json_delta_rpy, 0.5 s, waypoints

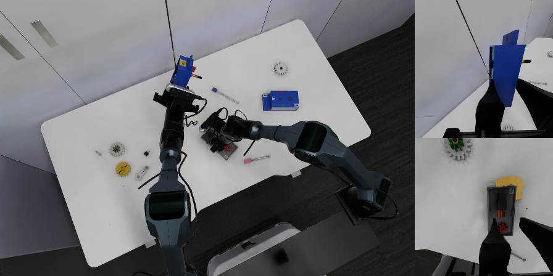R 381 -15 65, 13 5 -99, 40 -92 0, 51. L 560 70 250, 81 -42 -41, -56 -77 -30, 46. Camera 132 192 1229, 23 -13 -96, -43 -90 2

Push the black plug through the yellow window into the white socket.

{"right": {"position": {"x": -0.2, "y": 0.4, "z": -40.7}, "rotation": {"roll": -0.1, "pitch": 0.5, "yaw": 0.0}, "grip": 0.30}, "left": {"position": {"x": 0.2, "y": 0.4, "z": 0.0}, "grip": 0.31}}
